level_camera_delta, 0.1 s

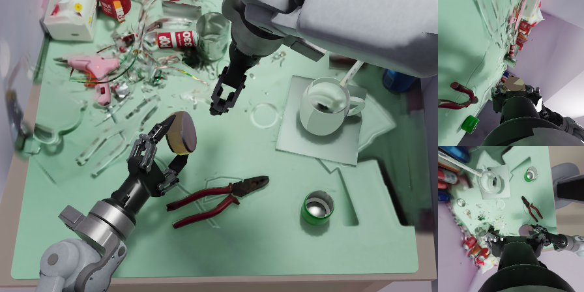R 8 821 455, -23 97 7, -34 -1 -94, 101. L -68 902 412, 53 9 84, -33 -90 30, 77. Camera 1030, 0 92 39, 100 0 0

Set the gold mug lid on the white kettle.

R484495482499470502501 L516493496496498470483
